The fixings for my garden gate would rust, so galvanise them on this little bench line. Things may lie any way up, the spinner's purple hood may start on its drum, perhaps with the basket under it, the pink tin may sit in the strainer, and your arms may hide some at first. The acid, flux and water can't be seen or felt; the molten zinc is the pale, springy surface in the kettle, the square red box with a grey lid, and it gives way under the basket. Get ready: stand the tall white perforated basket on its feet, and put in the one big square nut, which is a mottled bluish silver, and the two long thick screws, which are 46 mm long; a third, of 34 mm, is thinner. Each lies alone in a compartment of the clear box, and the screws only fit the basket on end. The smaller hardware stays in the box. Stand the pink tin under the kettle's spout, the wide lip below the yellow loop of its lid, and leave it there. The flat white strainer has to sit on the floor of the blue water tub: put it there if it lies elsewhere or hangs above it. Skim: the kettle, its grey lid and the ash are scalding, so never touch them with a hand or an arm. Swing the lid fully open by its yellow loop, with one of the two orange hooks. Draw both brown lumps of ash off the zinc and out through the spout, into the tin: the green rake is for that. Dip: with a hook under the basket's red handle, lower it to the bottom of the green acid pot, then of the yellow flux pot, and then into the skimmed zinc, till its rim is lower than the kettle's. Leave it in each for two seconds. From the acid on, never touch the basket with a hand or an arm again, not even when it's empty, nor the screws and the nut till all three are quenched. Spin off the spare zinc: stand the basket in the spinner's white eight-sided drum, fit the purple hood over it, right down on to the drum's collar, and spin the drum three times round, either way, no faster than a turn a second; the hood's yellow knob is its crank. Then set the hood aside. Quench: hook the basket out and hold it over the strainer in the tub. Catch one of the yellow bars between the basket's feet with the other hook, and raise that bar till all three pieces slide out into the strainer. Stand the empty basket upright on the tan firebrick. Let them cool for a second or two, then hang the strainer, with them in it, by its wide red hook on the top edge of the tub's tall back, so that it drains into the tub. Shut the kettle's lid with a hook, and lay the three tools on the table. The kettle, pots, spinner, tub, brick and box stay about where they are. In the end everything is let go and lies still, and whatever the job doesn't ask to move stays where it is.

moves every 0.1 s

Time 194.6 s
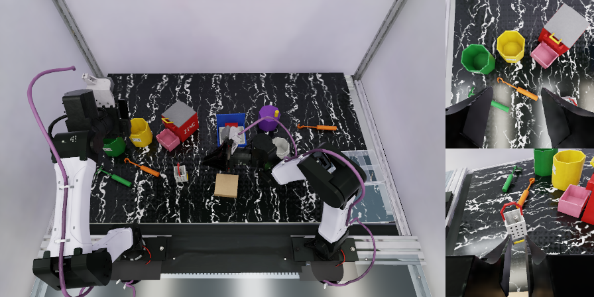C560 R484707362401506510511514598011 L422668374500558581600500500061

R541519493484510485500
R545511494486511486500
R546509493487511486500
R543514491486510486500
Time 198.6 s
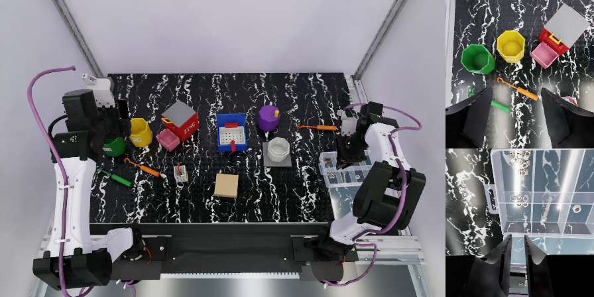C560 R601718362493598518600506506011 L422668374500558581600500500061

R532511487488507492500
R526511489490507494500
R524511493491507495500
R516513491493505497500
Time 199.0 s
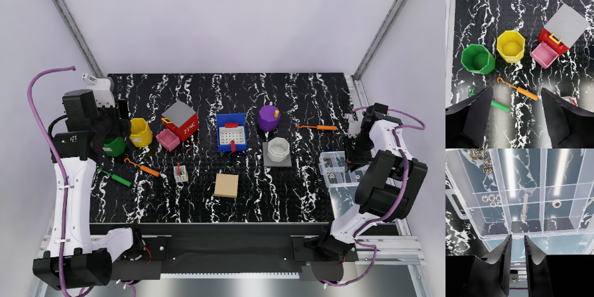C560 R608721361499599511600501500011 L422668374500558581600500500061

R509513491494503499500
R503511489495502500500
R500512487495502501500
R499514485494502501500
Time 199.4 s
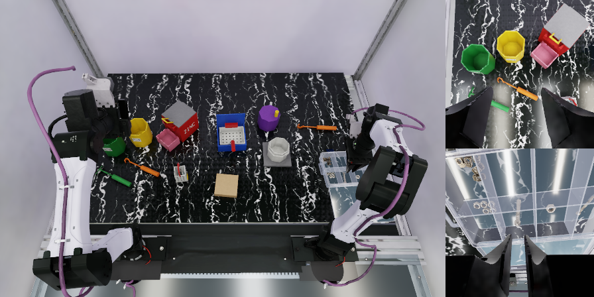C560 R611724362501599510600500498011 L422668374500558581600500500061

R498514484494502501500
R498509486494501501500
R499503489496500501500
R499502489496500501500
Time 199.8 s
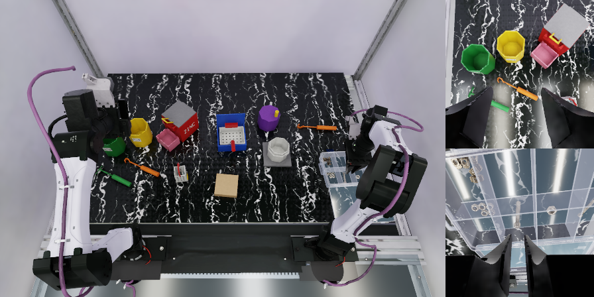C560 R611725361501600509600499498011 L422668374500558581600500500061

R499501489496500501500
R499501489496500501500
R499501489496501501500
R499501489496501501500
R499501489496500501500
R498501489496500501500
R498501490496500501500
R497501491497500501500
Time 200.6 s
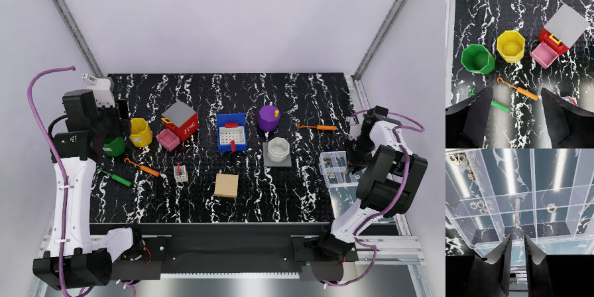C560 R611725360500600508600500497011 L422668374500558581600500500061

R498501493
R498501495
R499501497
hold
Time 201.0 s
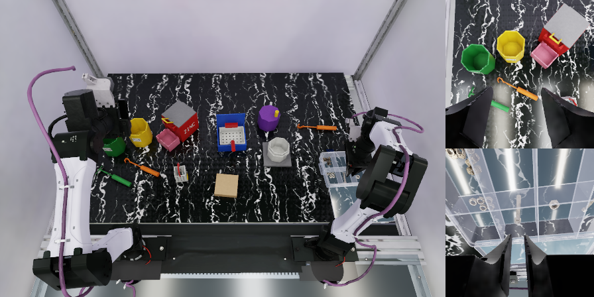C560 R610726359500600506600500497011 L422668374500558581600500500061

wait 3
R502506502501503499500
R503512503502505499500
R503513504502505499500
R503514506503505499500
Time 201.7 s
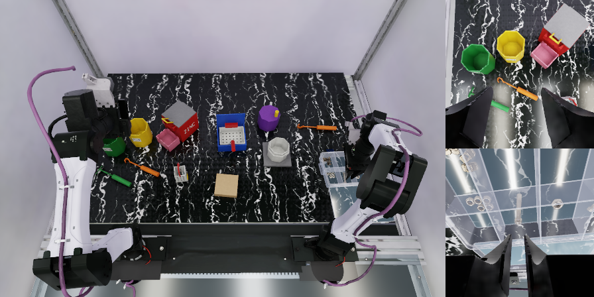C560 R610728357500600505600501495011 L422668374500558581600500500061

R503514508503504499500
R503515507502503499500
R502513507
R503513507
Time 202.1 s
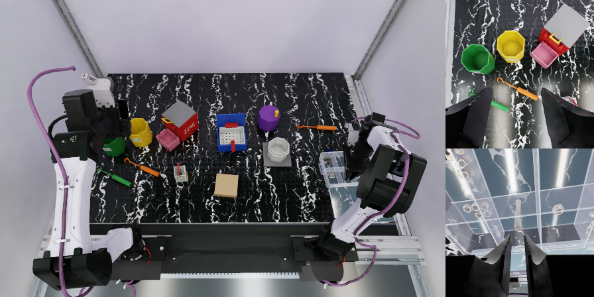C560 R610730357500600506600500495011 L422668374500558581600500500061

R502514506
R502515506500502500500
R501513505
R502508506
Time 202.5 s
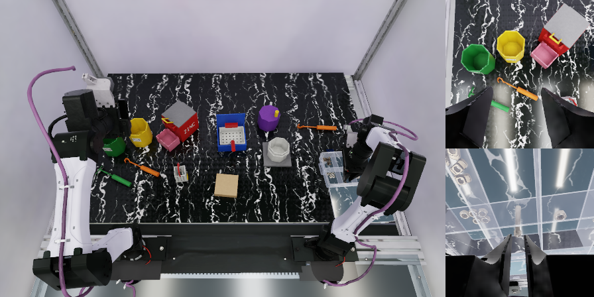C560 R610733358500600505600500494011 L422668374500558581600500500061

R501504506501501500500
R501503506
R501503506
R501503506
R501503506
R501503506
R501503505
